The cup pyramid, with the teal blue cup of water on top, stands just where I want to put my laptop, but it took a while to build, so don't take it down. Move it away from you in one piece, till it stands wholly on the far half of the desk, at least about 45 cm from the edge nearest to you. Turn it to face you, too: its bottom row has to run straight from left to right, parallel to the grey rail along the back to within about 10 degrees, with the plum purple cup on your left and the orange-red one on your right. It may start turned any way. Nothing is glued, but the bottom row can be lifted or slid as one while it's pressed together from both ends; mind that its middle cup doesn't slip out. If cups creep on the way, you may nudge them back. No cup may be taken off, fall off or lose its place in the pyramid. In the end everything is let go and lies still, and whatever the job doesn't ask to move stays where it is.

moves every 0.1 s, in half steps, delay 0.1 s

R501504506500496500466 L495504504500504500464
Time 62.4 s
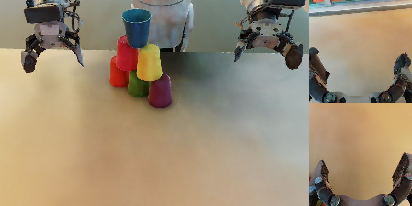C544 R442601375513560421401502485121e423592497 L561592373485526405401499515120e577585512

R503506514498492499466 L490508508501508498464
R504516529498480499479 L480522518502516497476
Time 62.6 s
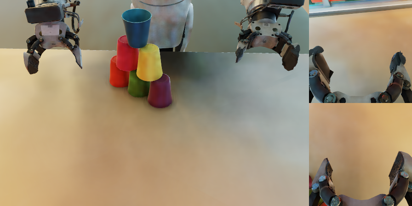C544 R442601375515560421402503483100e423592498 L560592374483526405401499517099e577584513

R505524542498472499500 L470530526505524496494
R500530553498468499500 L466540532506528495500
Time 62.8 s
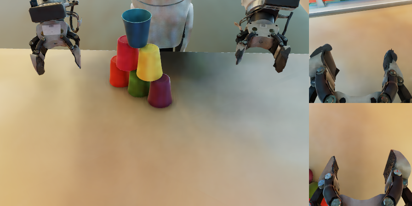C544 R444602378523559422404503474087e420591502 L557594376476527407403500524085e580583514

R502534557498466499500 L465540534505530493500
R499536558498466499500 L461544536506532495500
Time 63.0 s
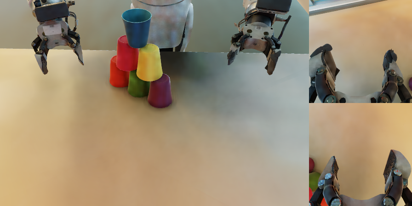C544 R445605384534557425408503461087e416588507 L553597379467529410406501535085e583582515

R501538559499464497500 L458542537506532495500
R499538558500464500500 L461542536506532495500
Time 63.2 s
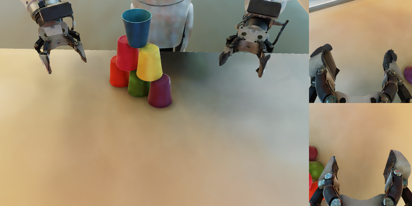C544 R446608390544555430414504449087e412585512 L549601383457531415411502546085e587581515

R499538558500466500500 L459542535506532495500
R501534559499466497500 L459540535506532495500
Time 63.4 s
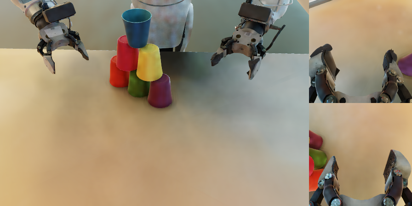C544 R446611396554555436422503437087e408582515 L544605386448534421417502556085e590579515

R501536559499464497500 L459538535506532495500
R502536557498464499500e444460503 L459538535506532495500
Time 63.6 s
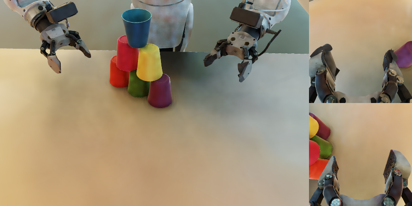C544 R447614402563553443431504427087e405579516 L540609390440536429424502565085e593579513

R502536554498466499500e439456497 L457538534505532496500
R504538561500462500500 L459540532505532496500
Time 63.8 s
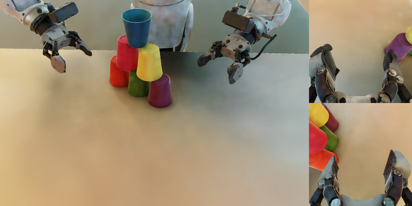C544 R448616407570551451441503419087e400576517 L535613394432539437433502574085e596578511

R504538561498462499500 L460540533506532495500
R505534557498464499500e422436466 L460538533505534493500
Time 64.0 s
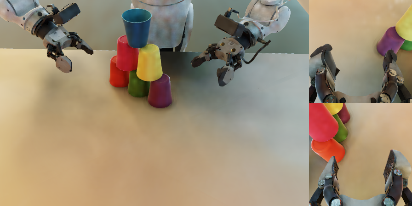C544 R449620413577550461454502411087e395572515 L531617398426541446442501581085e597578507

R504536558500466500500e425434458 L462534530503530495500e534488453
R502528540502478501500 L478524519502518497500e536484462
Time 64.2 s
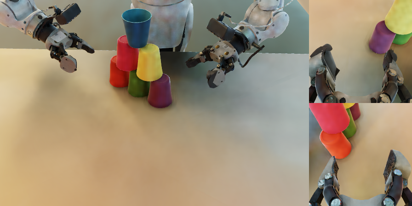C544 R450622419582549470465501406087e388566512 L527621401421543456452501588085e599578504

R500522532502482501500 L482522519502516497500
R502514528498480499500e474474470 L480520518504516498500
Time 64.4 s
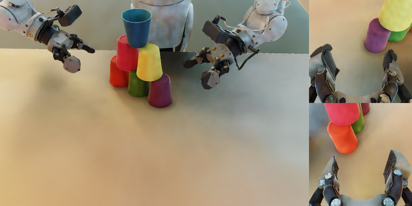C544 R450625423584549476472501404087e384563509 L524623403419544461457501590085e603576500

R502516526500482500500e470470465 L481518516502516497500
R501514520501488503500 L486512510501512498500e524486468
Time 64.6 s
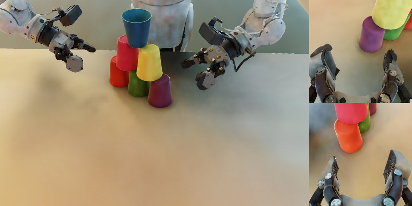C544 R450626426586548482479501402087e382561507 L522625405417545467463500593085e603576498

R500510514500490500500 L490510508501508498500e530480467
R501508513498490499500e480476472 L494514508501508496500
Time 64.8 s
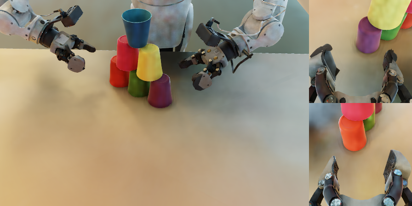C544 R450627427586548486483501401087e380559504 L521626406416545470466500594085e605575495

R499510512500492500500e477470467 L490510510501508498500
R499510516502490501500 L492510509503508499500
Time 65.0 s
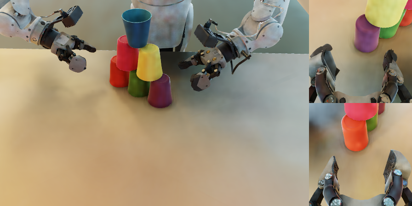C544 R451628429587547488486500401087e378557502 L520627407416546472469500595085e606574493

R500506510500494500500 L494508505502506501500e517488475
R500504507500496500500e488480479 L492506504500504500500e520484475
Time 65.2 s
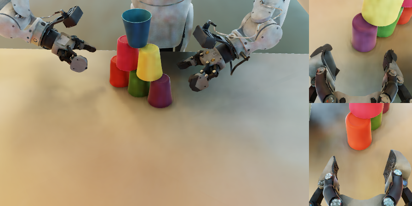C544 R451629430588547491489500401087e377555500 L519628408415546475471499596085e607574492

R499506509499494502500e485474473 L495510507501506496500
R497506508 L497504505
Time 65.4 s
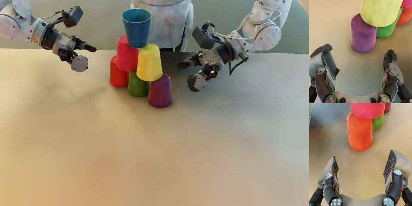C544 R451629431588547492491500400087e376554498 L518628408415546476472499596085e608573489

hold
hold
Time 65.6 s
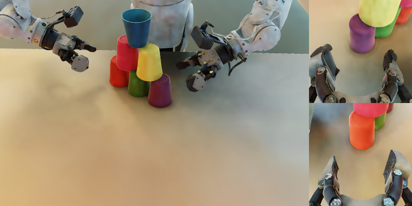C544 R451629431588548493492500400087e375552497 L518629409415547477473499596085e608573489

hold
R501502503500506500500 L500504500
R504504505500514500500 L499504502
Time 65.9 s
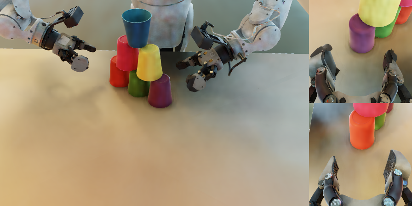C544 R451630431587548492491499400087e375552497 L518629409415547477473499596085e608573489

R511506515501526498500 L497508501500498500500
R514508522503534499500e485454514 L494510501e506494495
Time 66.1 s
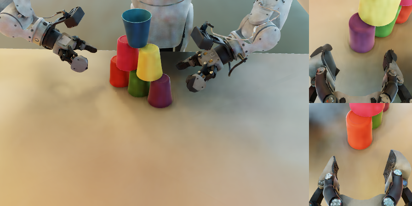C544 R451630431587548485483498401087e375550498 L518629409415547477473499596085e608573489

R517512531506536499500e487456513 L492512504502496501500e507494493
R521514534506534499500 L496512502500496500500
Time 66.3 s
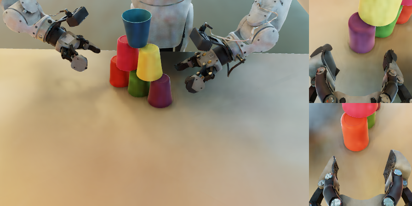C544 R452631431584547472470498405087e373546500 L517630409415547476472499596085e609572488

R525512531504536498500 L495510504
R526510525503538499500 L495510504500496500500
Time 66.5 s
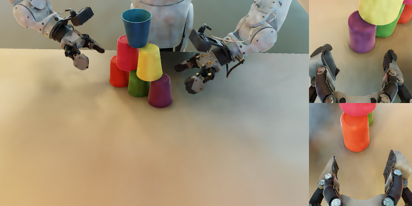C544 R454632433579548462457499410087e373544503 L517631409416547475471499596085e609572488

R527510524504538498500 L493510503
R529508522502538497500 L492510504500496500500
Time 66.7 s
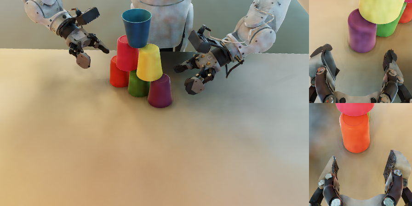C544 R456633435573548451445498417087e374545507 L517632409416547474470499595085e609572489

R528508519502536497500 L493510503
R528506516502530497500 L492508504501498503500
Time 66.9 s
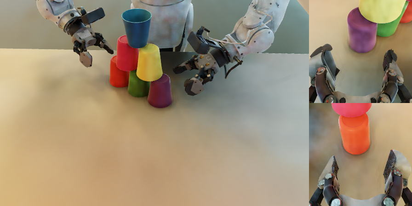C544 R458634436565548441434498425087e377547513 L517633409416548472468500595085e608573489

R523504513502524497500 L493506503
R519504511501520498500 L496506502500498500500
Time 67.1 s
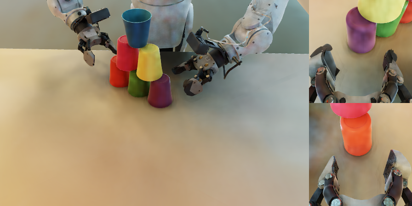C544 R461635437559548435426499432087e380550518 L516634409416547472468499595085e608573489

R516504509501516498500 L496506502
R517504507501516498500 L494504501500498500500
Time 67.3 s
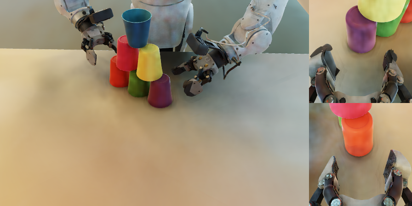C544 R462635438554548431422499438087e383552521 L516635409417547471467499594085e607573490

R513504506501514498500 L494504501
R514502505501512498500 L496504502
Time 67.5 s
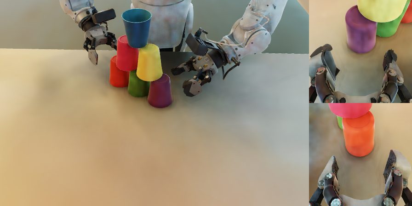C544 R463636439551548428419499442087e385554524 L516635409417547471467500594085e607574490

R511502502500510500500 L496504502
R508498503
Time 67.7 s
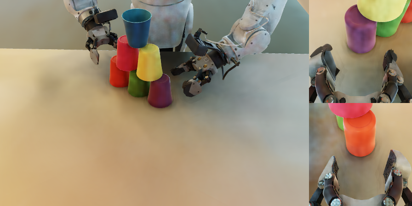C544 R464636439548548426416499445087e387555526 L515635409417547471467500594085e607574490

hold
hold
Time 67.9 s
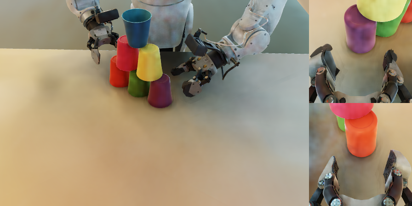C544 R465636439547548426416499446087e388556526 L515635410417547471467499594085e607574490

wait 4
R514518483501514498500 L483518493
R525532471501526498500 L469532489
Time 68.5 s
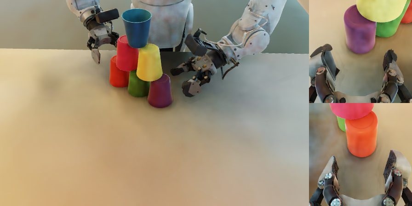C544 R465637439545548425414500448087e390557527 L515636409417547471466499594085e606575489

R528528473499524497500 L469526489
R522516471498518499500 L473514486
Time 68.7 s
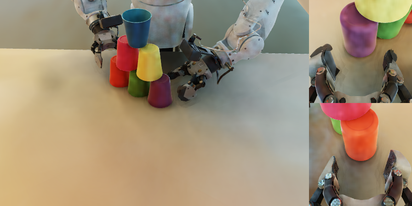C544 R467640436538548421410500457087e396563529 L511640409417547471467499594085e603577488

R516510472500512500500 L473508486
R514506473500510500500 L474506489
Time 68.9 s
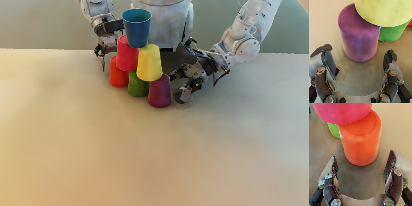C544 R469642433533548419407500462087e400567530 L508641407417547471466499594085e601578487

R510504482500506500500 L486504493
R509502487 L488502492
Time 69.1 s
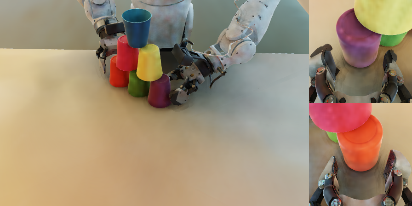C544 R470642431531548418406500465087e403569530 L506641407417547471466499594085e599579486

R506502487 L488502492
R507500486 L487500494
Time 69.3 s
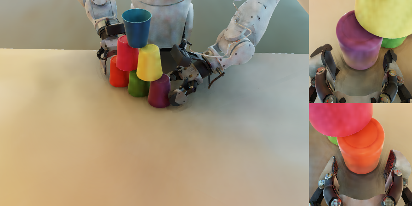C544 R471642429530548418406500466087e404570530 L505642406417547471466499594085e598580485

R508500488 L492500494
R506500492 L493500495
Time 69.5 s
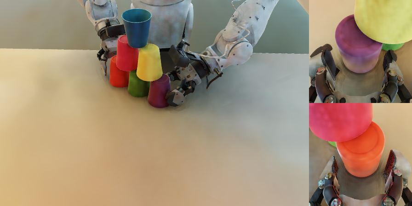C544 R471642428530548418406500466087e404571529 L504642406417547471466499594085e597580485

R505500493 L493500495
R505500496 L495500497
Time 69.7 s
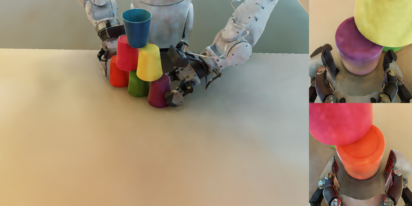C544 R471642427530548418406500466087e404571529 L503642405417547471466499594085e597580484

R504500498
R503502499500500500468 L501500498500498500470
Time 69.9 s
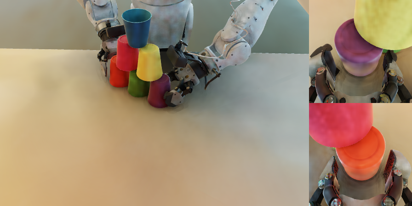C544 R471642427530548417406500466087e405572529 L502642405417547471466499594085e596581484

R503502499500500500468 L501500498500498500470
R503502499500498500481 L500500500500500500481
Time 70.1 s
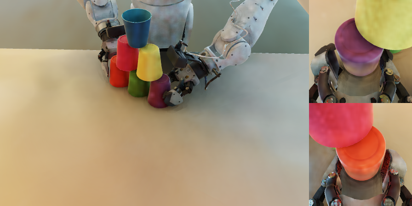C544 R472642427530548417406500466073e405572529 L503642405417547470466499594071e596581484

R502500501500500500487 L500498500500500500486
R500500500500500500487 L501498498500500500486
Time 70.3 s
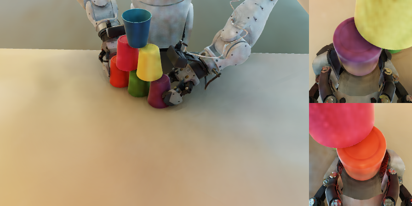C544 R472642427530548418406500465070e405572529 L503642405417547470466499594068e596581484

R500500500500500500487 L501500498500500500486
R499504502 L503502499
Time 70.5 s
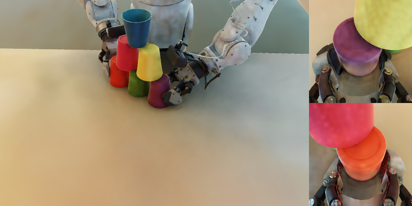C544 R472642427530548417406500466070e405572528 L502642405417547470466499594068e596581484

R497506505 L504506501
R497506505 L504504501
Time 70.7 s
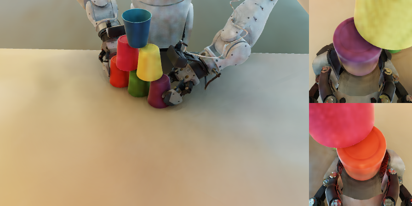C544 R472642427530547417406500465070e405572529 L503642405417547470466499594068e596581484

R495506504 L504504501
R496506502 L504504501
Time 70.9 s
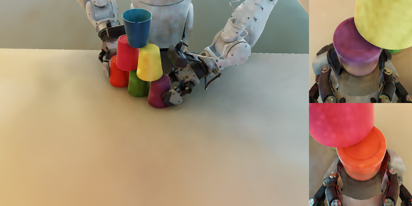C544 R472642427531547417406500465070e405572529 L503642405417546470466499594068e596581484

R496506502 L504504501
R498506503 L504504501
R498506503 L504504501
R498506503 L504504501
R498506503 L503504499
R498506503 L503504499
R498506503 L502504501
R498506503 L502504501
R498506503 L502504501
R498506503 L502504501
R498506503
R498506503
R498506503
R503502499 L497502505
R509498497 L490500510
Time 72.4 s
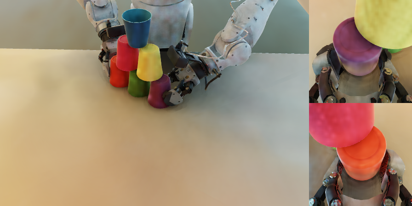C544 R472642427531547417406500465070e405572529 L503642405417546470466499594068e596581484

R509498497 L488500511
R508496498 L487498513
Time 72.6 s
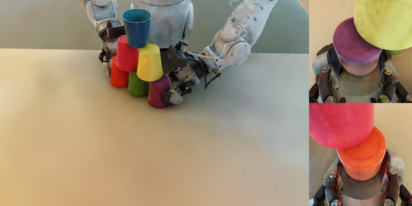C544 R472642426530548417406500466070e405572528 L503642405417547469465500594068e596581485

R507494497 L489498509
R506494495 L490496508
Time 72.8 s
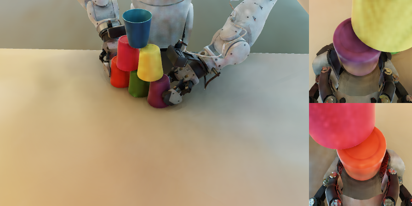C544 R472642426530548418406500466070e405572528 L502642405417547469465500594068e596581485

R507492490498498499490 L491496503502500501490
R506492487 L491494499
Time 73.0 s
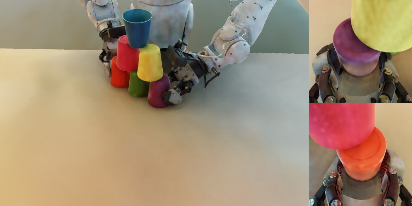C544 R472642426530548418406500466070e405573528 L502642405417547469465500594068e596581485

R505492482498494499490 L492494494501498503490
R505492475498494499490 L491496492
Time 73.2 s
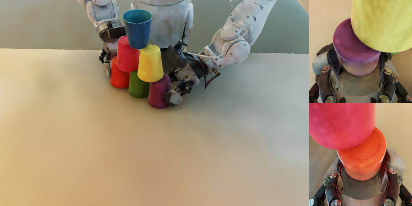C544 R473642425531548418406500465070e405573527 L503642404418548469464500593068e596581485

R504492473498496499490 L491494489501498503490
R504492473498496499490 L491494489501496503490
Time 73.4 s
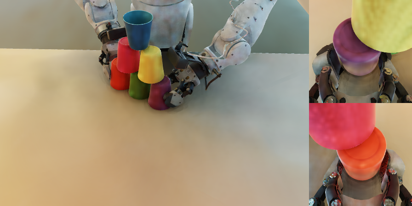C544 R473642423532549419407500463070e405574526 L503642403418547467463500593068e596581485

R505492472498494499490 L491494489
R505492472497494498490 L491494489501498503490
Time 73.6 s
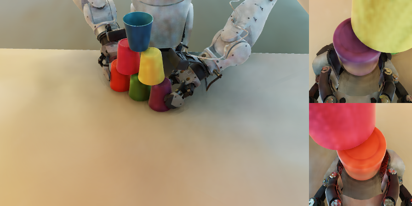C544 R473642421533549419408500462070e404574525 L504642401419547466461500592068e595581484

R504492473 L490494490501498503490
R505492475498496499490 L490494490501496503490
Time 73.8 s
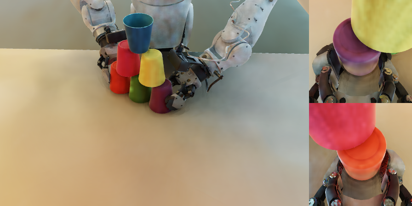C544 R473642419535549420408500460070e404575523 L504642399419547465460500592068e595581484

R505492475498494499490 L491494489
R505492475498494499490 L490494490501498503490
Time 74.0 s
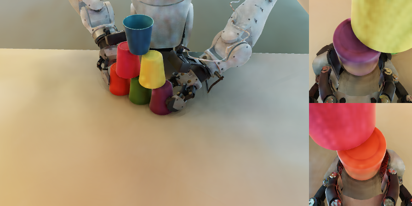C544 R473642417536549420409500459070e404576521 L504642398420547463458500591068e594582483

R505492475 L490494490501498503490
R506492473497496498490 L491494489501498503490
